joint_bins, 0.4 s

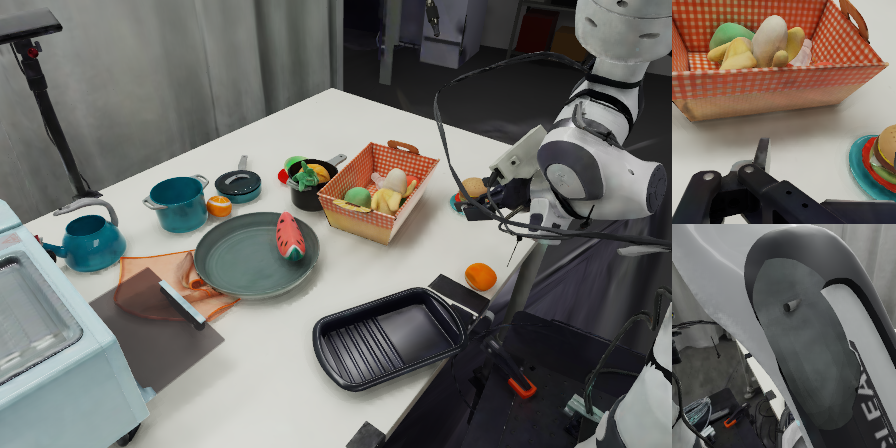R joints 3 15 -60 -151 134 128 16, 345 -401 120, 79 -35 -50, -29 -94 20, 88. Camera 182 399 642, 41 -68 -61, -86 -51 0

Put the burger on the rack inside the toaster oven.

96 158 145 137 149 90 147 254
